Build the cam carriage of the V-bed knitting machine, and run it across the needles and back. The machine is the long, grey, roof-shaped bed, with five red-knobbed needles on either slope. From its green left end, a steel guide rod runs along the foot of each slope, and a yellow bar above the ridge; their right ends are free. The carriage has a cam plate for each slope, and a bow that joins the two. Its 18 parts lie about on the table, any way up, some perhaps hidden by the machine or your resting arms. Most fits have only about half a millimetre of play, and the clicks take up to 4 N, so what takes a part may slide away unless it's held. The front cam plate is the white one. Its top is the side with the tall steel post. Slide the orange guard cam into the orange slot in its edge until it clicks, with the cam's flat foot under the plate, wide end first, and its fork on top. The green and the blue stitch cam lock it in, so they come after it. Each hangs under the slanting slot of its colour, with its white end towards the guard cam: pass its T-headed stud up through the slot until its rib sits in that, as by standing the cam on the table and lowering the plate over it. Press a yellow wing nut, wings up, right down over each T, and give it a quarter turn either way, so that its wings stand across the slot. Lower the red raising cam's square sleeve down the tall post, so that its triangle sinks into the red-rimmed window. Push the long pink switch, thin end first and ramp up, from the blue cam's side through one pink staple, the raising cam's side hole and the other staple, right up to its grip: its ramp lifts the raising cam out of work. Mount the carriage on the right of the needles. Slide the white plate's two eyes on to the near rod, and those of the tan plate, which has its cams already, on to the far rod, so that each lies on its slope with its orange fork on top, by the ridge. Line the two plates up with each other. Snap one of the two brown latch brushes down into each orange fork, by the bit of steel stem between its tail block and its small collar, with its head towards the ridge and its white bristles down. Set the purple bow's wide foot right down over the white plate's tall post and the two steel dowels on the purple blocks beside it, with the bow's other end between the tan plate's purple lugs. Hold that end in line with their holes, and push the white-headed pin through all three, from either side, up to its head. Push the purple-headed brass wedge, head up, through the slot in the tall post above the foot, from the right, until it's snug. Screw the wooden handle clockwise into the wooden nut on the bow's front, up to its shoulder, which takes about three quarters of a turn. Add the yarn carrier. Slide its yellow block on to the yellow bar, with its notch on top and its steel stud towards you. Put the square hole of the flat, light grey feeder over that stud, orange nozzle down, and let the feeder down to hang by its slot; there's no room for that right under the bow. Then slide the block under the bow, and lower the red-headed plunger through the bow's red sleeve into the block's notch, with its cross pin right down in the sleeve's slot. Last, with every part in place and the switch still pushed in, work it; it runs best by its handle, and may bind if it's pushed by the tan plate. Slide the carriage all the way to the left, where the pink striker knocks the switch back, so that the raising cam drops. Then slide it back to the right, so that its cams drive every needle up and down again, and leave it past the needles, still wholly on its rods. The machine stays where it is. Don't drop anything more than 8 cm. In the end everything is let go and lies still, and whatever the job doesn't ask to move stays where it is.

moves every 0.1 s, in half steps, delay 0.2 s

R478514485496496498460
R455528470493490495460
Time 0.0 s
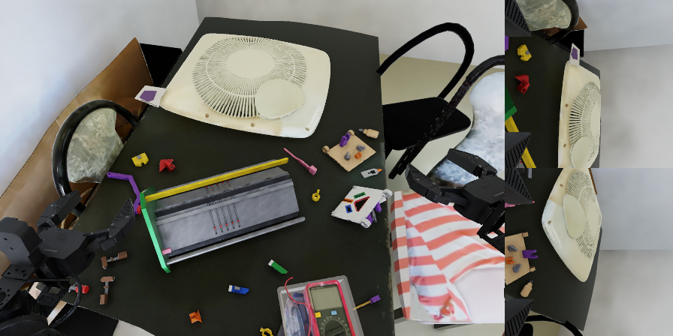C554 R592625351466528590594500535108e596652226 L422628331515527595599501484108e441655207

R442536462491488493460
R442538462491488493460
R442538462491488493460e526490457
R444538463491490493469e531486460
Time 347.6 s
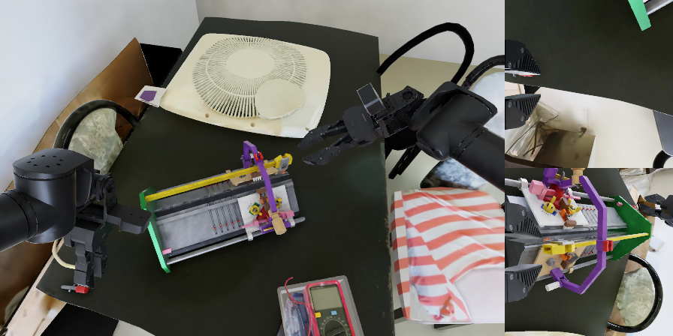C554 R529642364423563490479490597033e616593290 L403668292475587458488454412025e401565253

R498498500495492489500 L477522507502502496500
R496498499495494491500 L475522507502502496500
R496496501497494494500 L481520506
R500500502497496494500 L485516504502500496500
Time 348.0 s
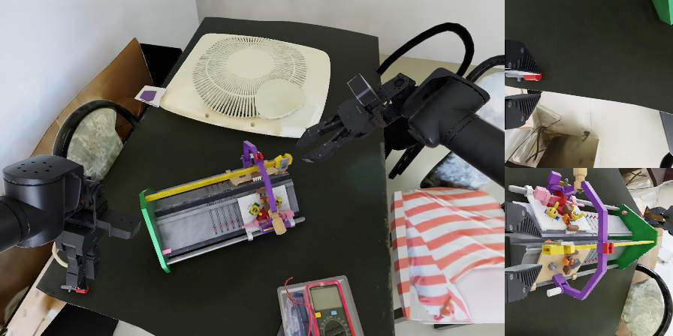C554 R528641364427567485474494596033e611591293 L399671293476588459486455412025e401567253

R498498502499496494500 L489512505
R500498500499496494500 L489510505502502498500
R498500500499496496500 L489512505
R498500500499496496500 L492512503502502496500
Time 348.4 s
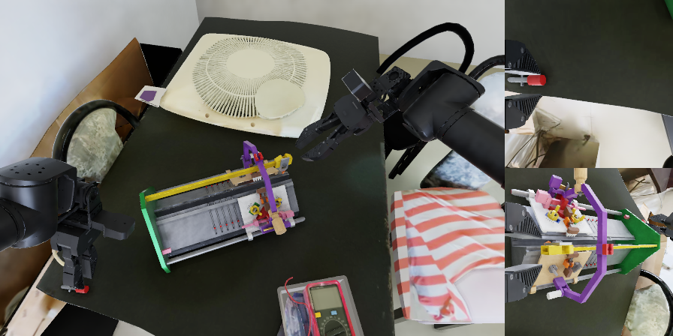C554 R528641364430569482471496596033e608590294 L396674295477589461485457411025e400569253

L492510503
L496506501
hold
hold
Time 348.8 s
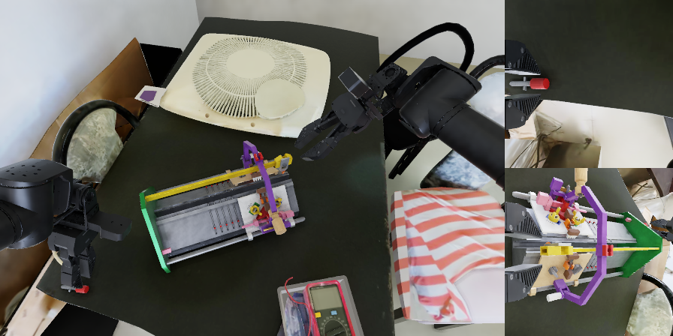C554 R528641364431570480470498595033e606589295 L394675295477589462484458411025e400570253

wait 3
R492508497498500498492 L497510494
R485516494498500498492 L495518491
R483516494500498500494 L495520489496500499500
R487514494 L497518490
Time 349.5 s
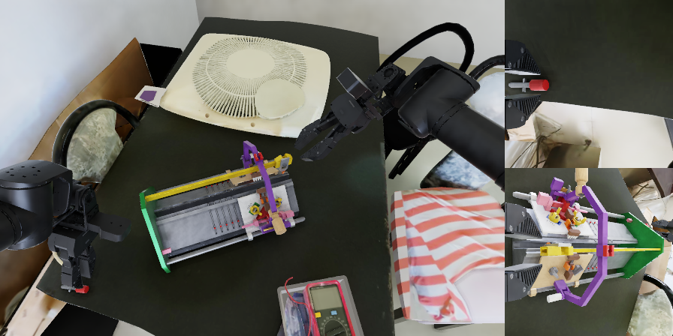C554 R527642364432571480470498595028e605590295 L394677295478590462484458411025e400571253

R490514497 L497514494
R492512497 L499512496
R492512497 L497512496
R490512497 L497512494
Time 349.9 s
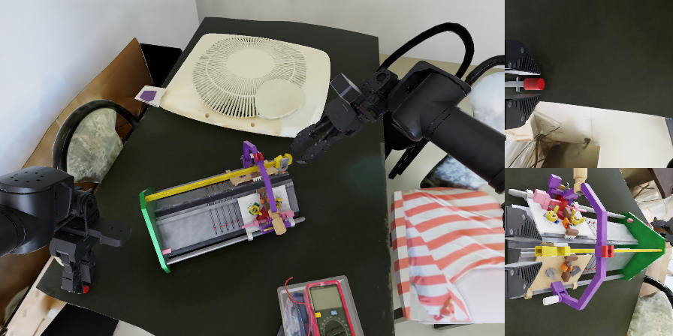C554 R524645363432571479469498595026e604591296 L393680293478589461484457411025e400572253

R491512495 L497512492
R495508495 L499508494
R498504498 L499504496
hold
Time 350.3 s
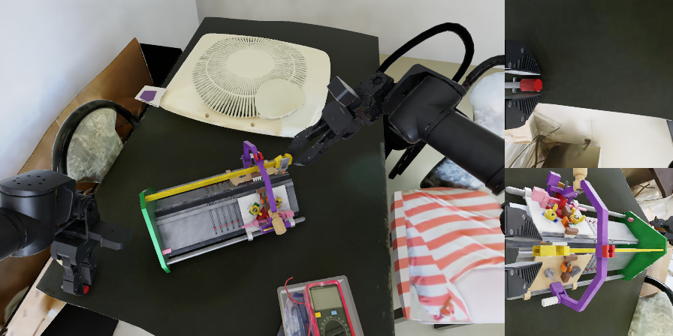C554 R523646363432571479469498595026e604591296 L393682292478589461483457411025e400573253

hold
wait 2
R500504500498502498473 L498500500500500502475
R498504500498502498473 L498500500502500502475
R498500500500500500482 L500500500500500500483
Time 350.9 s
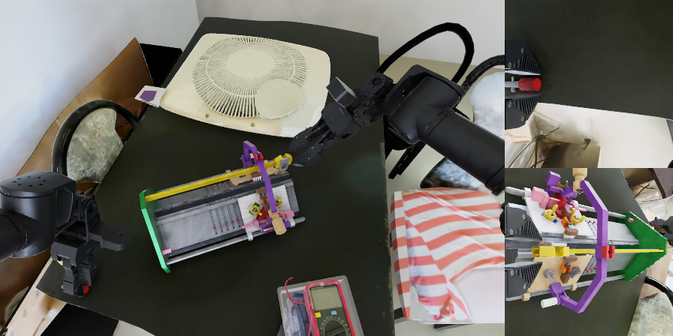C554 R523646363432571479469499595018e604591296 L393682292478589461484457411019e400573253

R498498500500500500488 L502500500500500500486
R498498500500500500488 L500500500500500500486
R498500500500500500488 L502500500500500500486
hold
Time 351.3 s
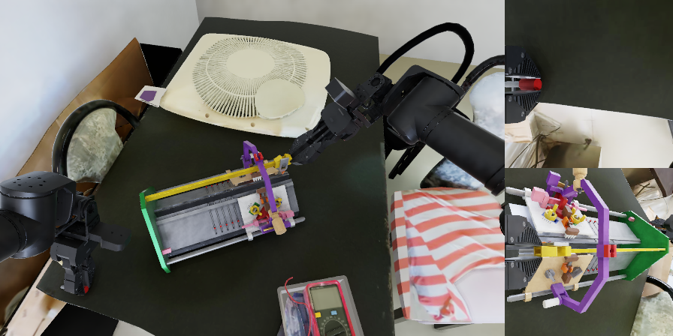C554 R523647362433571479469499595013e603591296 L393682292477589461484457411016e399572252

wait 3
R494498497 L512472502500498498490
R488498497 L522442505499494494490
R486500496 L523428509499492494490
R485500494 L530432514501492492490
R485500494 L540438515502490488490
R485500494 L542438517502488488490
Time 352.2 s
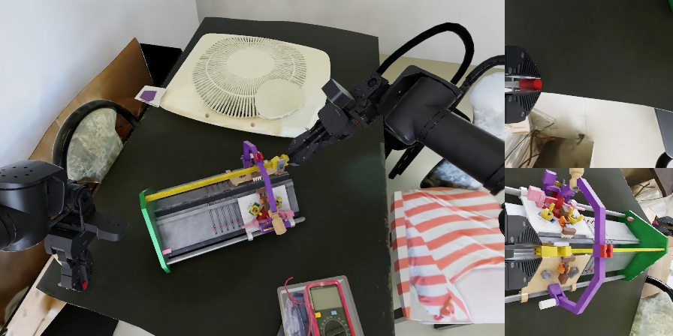C554 R520647361433571479469499595013e603591296 L399669293485590458486456411016e399568250

R490500497 L525462513503492494490
R490500497 L528464518505492493490
R488498497 L542456519504488486490
R484498496 L549446526506486485490
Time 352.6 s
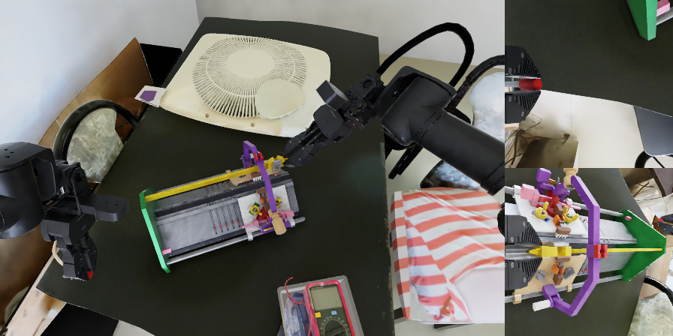C554 R518647361433571479469499595013e603591296 L405662295492591459490458410016e399566249

R490500497 L528466518505492491490
R490500497 L530468518507492491490
R488500497 L543460524508488485490
R486500496 L552450533510488483490
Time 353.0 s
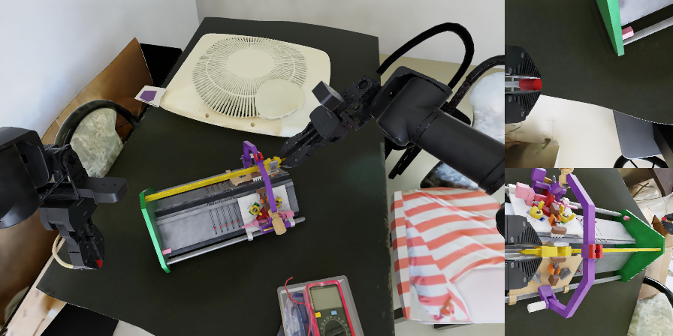C554 R516647360433571479469499595013e602591296 L412654299503592462493462408016e398564248

R490498497 L532468520507492491490
R490498497 L531472522507492489490
R488500497 L545466528510488483490e502486496
R485500494 L552458537512488481490e502484496
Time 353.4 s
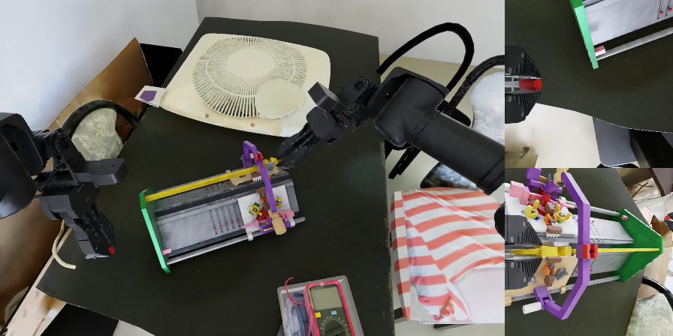C554 R514647359433571479470499595013e602591297 L421647304515593467496468405016e398562246

R490500497 L529472522507494491490
R490498497 L531476522509494491490
R488498497 L547470530512490483490
R485500494 L554462535512488481490
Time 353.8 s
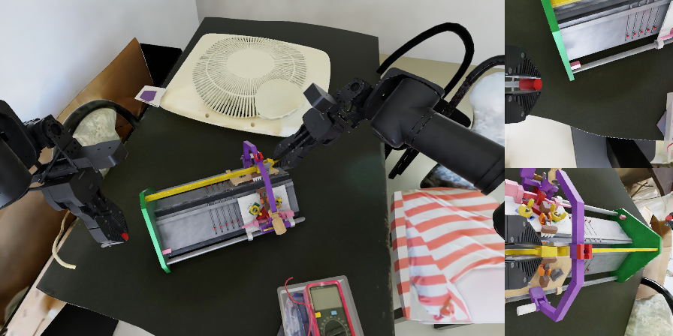C554 R511647359433571479469499595013e601591297 L431640311528593477500476403016e398560246

R485500494 L554464537512488481490
R485500494 L556466539515490480490
R484500496 L552470535515490480490
R490498497 L552472535513490479490
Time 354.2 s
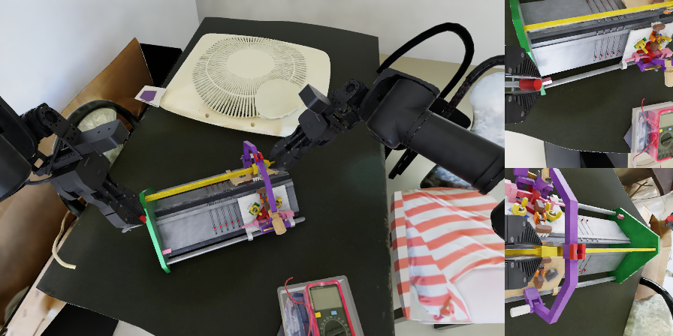C554 R508647358433571479469499595013e600591297 L442633318543590489506485401016e398561245

L556472537513490479490
L550476535512490481490
L550476533512490481490
L554476535513492479490
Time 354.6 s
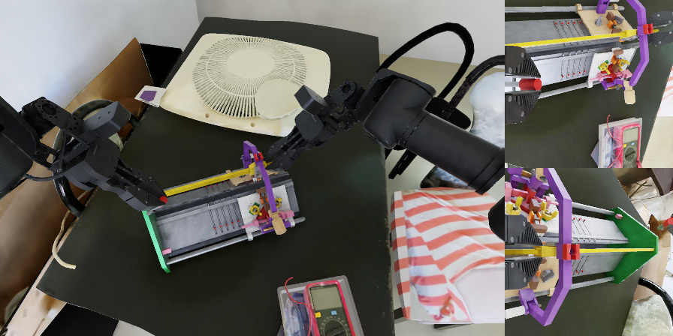C554 R507647357433571479469499595013e600591297 L452628325554584499511492401016e398562245

L552478533513492479490e495524505
L554478535513492479490e495528507
L558478538511492477490
L554480533511494479490
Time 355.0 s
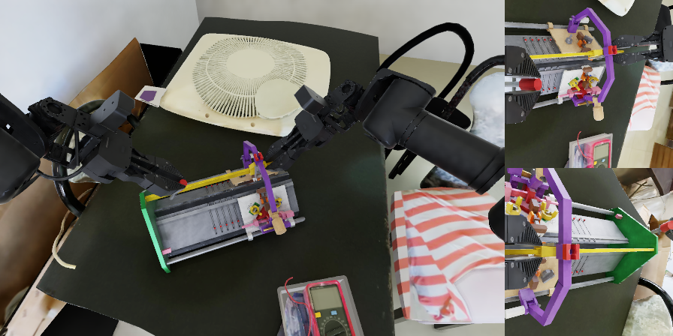C554 R507647357433571479469499595013e600591297 L462624333565575511517499401016e397565246

L554482533511494477490
L560480536511494475490
L556484533511496479490
L556486533511496479490
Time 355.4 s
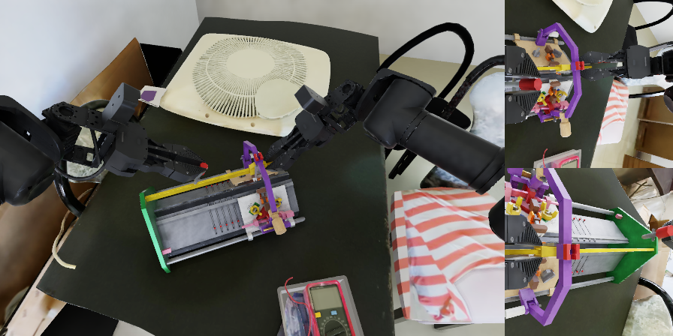C554 R507647357433571479469499595013e600591297 L475620341577560521523504403016e398569249

L560486536509494475490
L555490531507496479490
L553494529505496478490
L551492529503496478490e515536526
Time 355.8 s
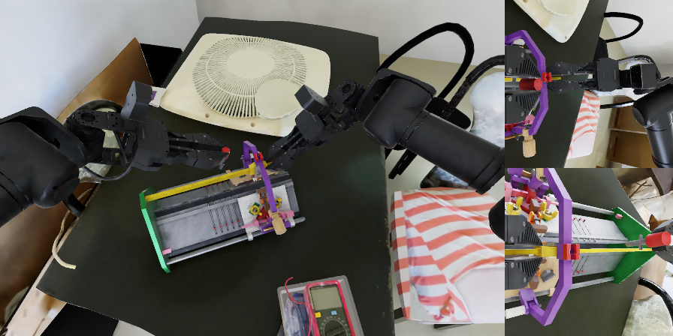C554 R507647357433571479469499595013e600591297 L487617348584546527528506404016e400574254

L544498522502498482490e513536524
L530494516502500486490
L527496511501500490490
L525496511499498490490
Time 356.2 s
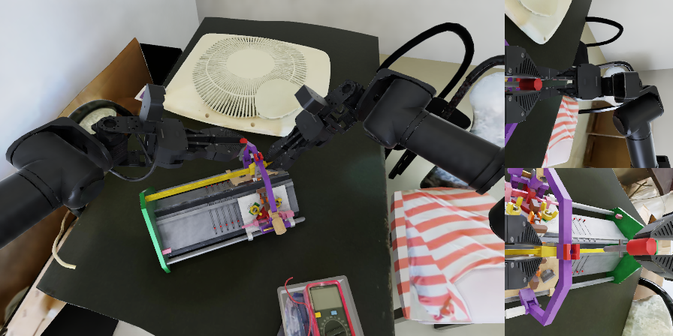C554 R507647357433571479469499595013e600591297 L494616352589536529530504405016e403579258

L523496509499500490490
L517498508501500492490
L515498508501500494490
L515496506499500494490
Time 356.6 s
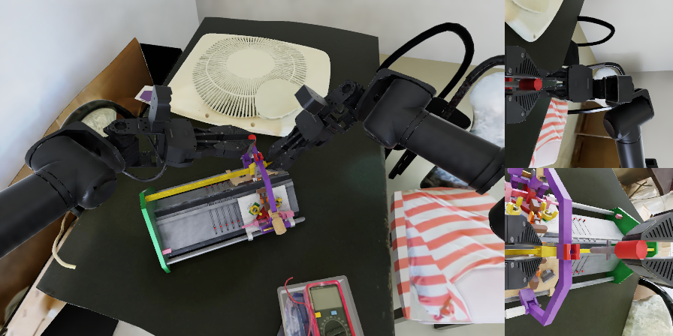C554 R507647357433571479469499595013e600591297 L498616354590531530531501405016e405581260

L515494506501500494490
L515496508501500494490
L511496505
L504496502
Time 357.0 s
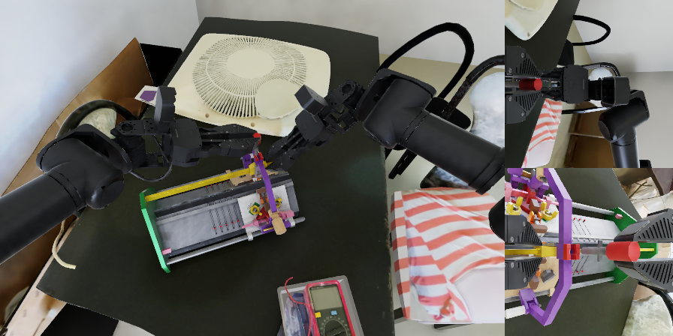C554 R507647357433571479469499595013e600591297 L501616355591528530531500405016e406582262

L502496500
L502496500
L502496500
L502496500
L502496500
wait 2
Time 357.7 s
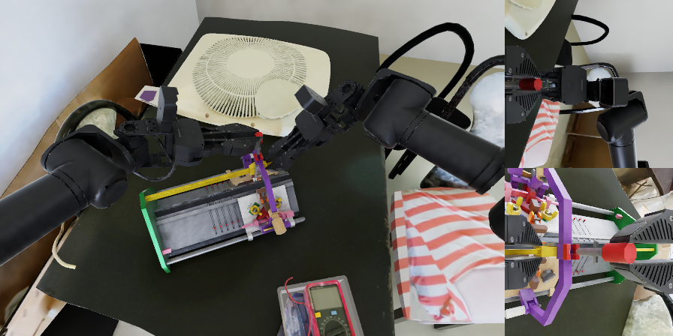C554 R507647357433571479469499595013e600591297 L501616355591527530531500405016e406582262

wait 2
R500500500500500500514 L498506500
R500500500500500500513 L498514500500498500490
R500500500500500500511 L500518500
R500502500502500500505 L500516498
L498514500
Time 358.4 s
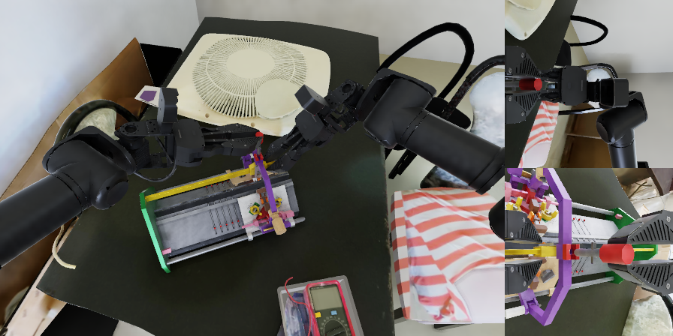C554 R507646357433571479469499595024e600591297 L501617355591527530532500405016e406583262

L498514500
L498516500
L500518500
L500518498
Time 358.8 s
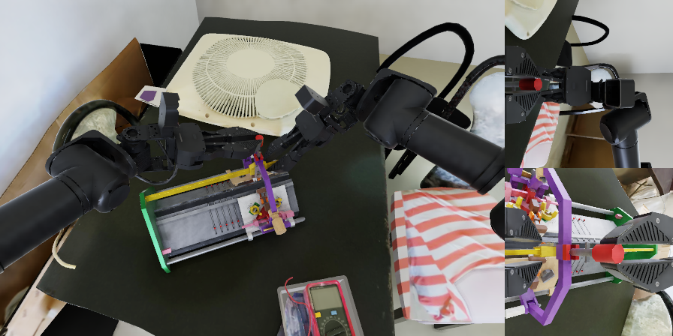C554 R507646357433571480470498595025e600591297 L501619355591527531532500405016e407584263

L500516500
L500516500
L500518498
L498512498
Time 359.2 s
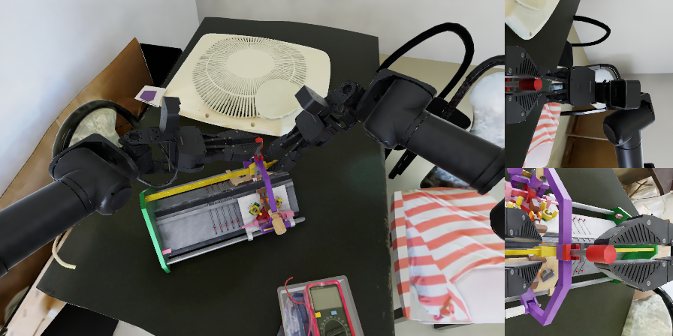C554 R507647357433571480469498595025e600591297 L501622355591527531532500405016e407585263

L500506500
hold
hold
hold
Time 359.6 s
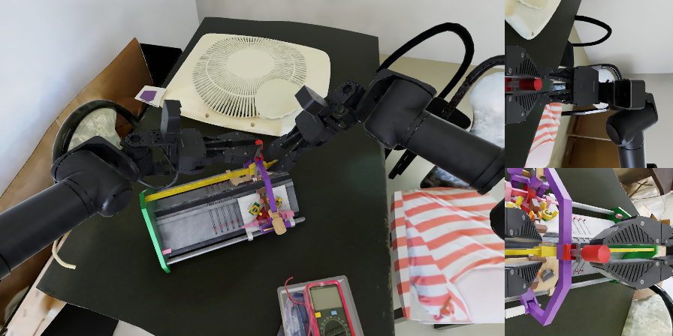C554 R507647357433571480469498595025e600591297 L501623355591527531532500405016e407586263

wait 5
L500506500
L500510500
L498512498
L498512498
L500510500
L500512500
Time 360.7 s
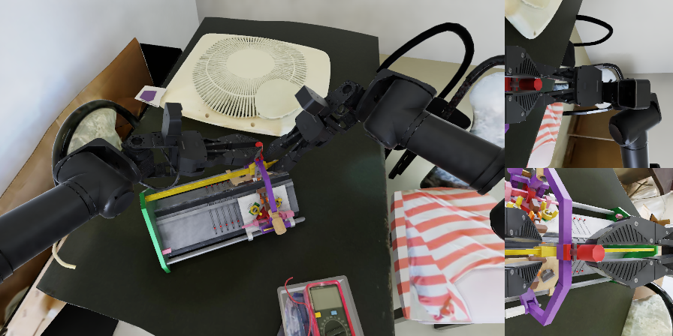C554 R507647357433571480469498595025e600591297 L501625355591527531532500405016e407587263

L500514498
L498508498
L500504500
hold
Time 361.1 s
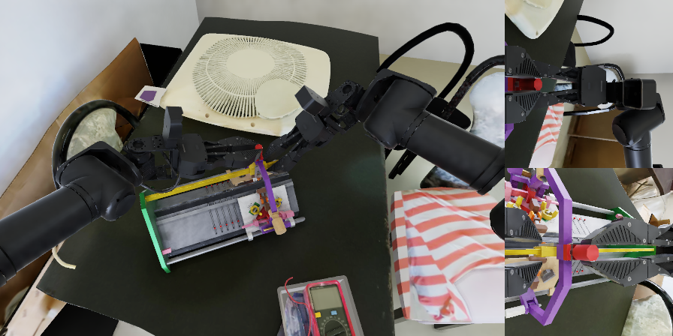C554 R507647357433571480469498595025e600591297 L501627355591527531532500405016e408588263

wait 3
L500502498500500500514
L500502498500500500514
L500502500500500500512
L498498502500498500505
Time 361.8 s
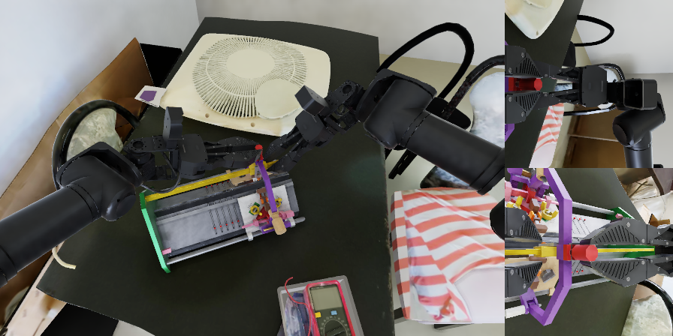C554 R507647357433571480469498595025e600591297 L501627355591527530532500405023e408588264

hold
hold
L496498501
hold
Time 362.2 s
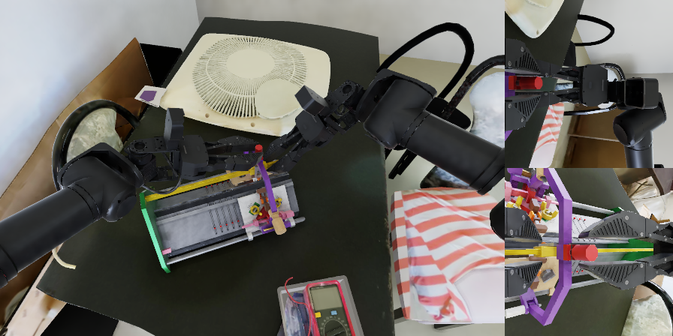C554 R507647357433571480469498595025e600591297 L501627355591527531532500405027e407588263

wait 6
R512488503 L483496494
R521478507 L465490488
R527468511 L463478487
R527464511 L471468488
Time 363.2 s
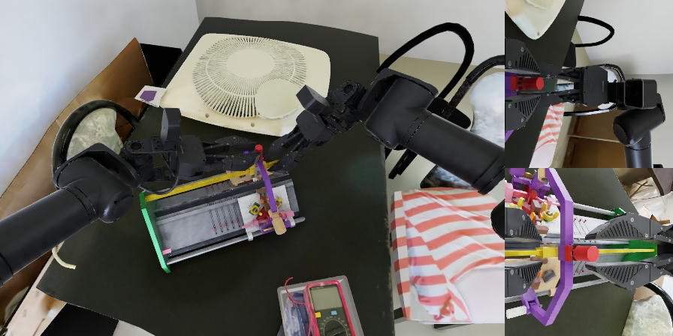C554 R510645358433571479469499595025e601590297 L497626354591527532533500406027e405586261

R533458512 L487478478507512511513
R535454512 L498496468512520520513
R536452515 L507504461515522524510
R536452515 L511508457517524524500
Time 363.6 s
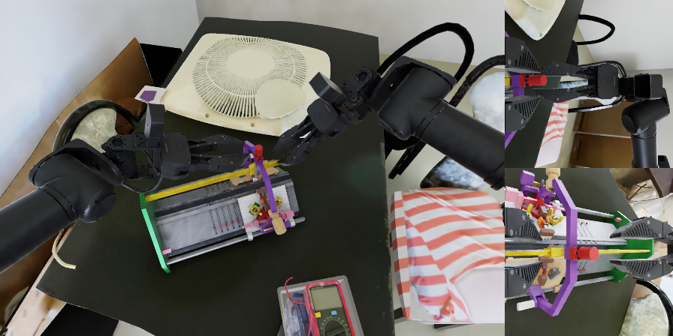C554 R516637360433571479469498595025e604587296 L494624348591534525524508403037e403583259

R521470511 L513508457517526522500
R505486505 L513510459517526522500
R500498500 L519510458517526522500e504494502
L519508460517526522500e503494504
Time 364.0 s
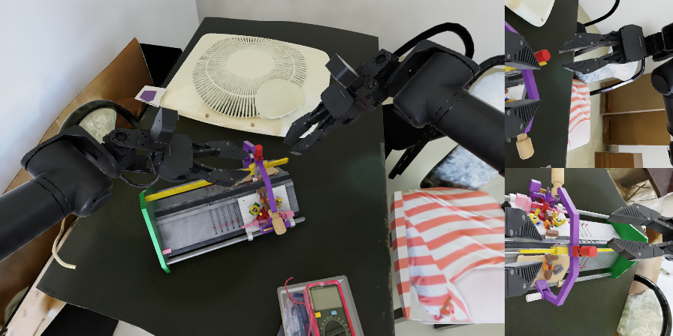C554 R520632361433571480469498595025e606585296 L495626341587546516507521402039e403580259

L521510460517526522500
L521512462519526523500
L525512463520526521500
L523514463518528520500
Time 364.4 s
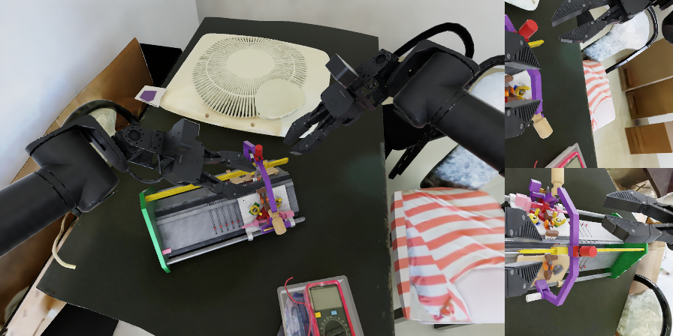C554 R520632361433571480470498595025e606585296 L499629334580559508485532407039e404578260

L523514465517528522500
L524514469519526523500
L524516469519528523500
L522516471517528522500
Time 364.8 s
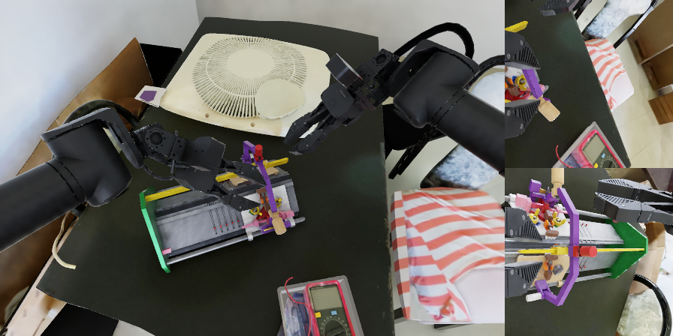C554 R520632361433571480470498595025e606585296 L503633327569572502460541418039e407574263

L519516474518528520500e518492516
L519516476520526521500e518494516
L521516476518526520500
L521516478517528522500
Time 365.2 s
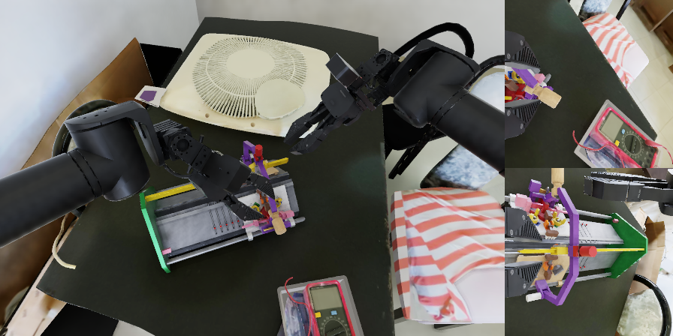C554 R520632361433571480470498595025e606585296 L505637323559581501442543431039e411571266

L516516484519528523500
L514516486517526522500
L509510489510516513500
L507510491509514511500
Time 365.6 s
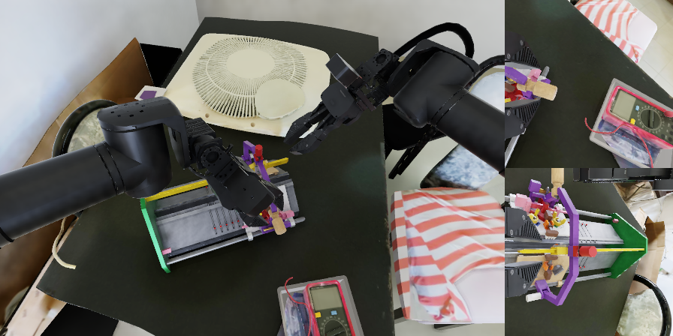C554 R520632361433571480470498595025e606585296 L509640319545589503424540449039e416567269

L505514493510516515500
L509512489510520515500
L507510493512520516500e521498513
L505512495512520516500
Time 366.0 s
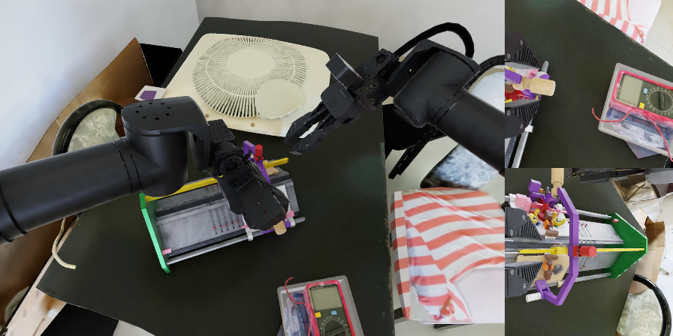C554 R520632361433571480470498595025e606585296 L509643319536593505415535461039e420565272

L511512491510518513500
L507508493505510509500
L502502496
hold
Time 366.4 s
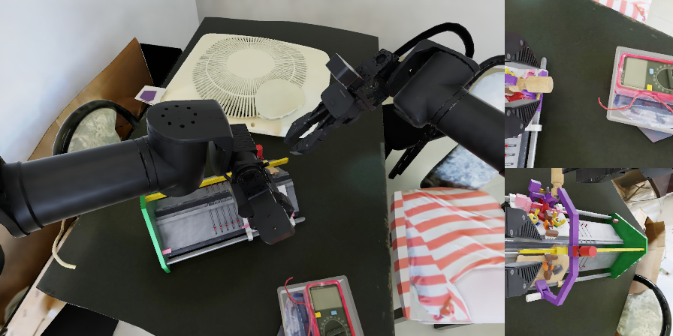C554 R520632361433571480470498595025e606585296 L511645318530595508409531471039e423565273

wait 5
L504514501500500500495
L508524501500500500495
L508526499
L506522501
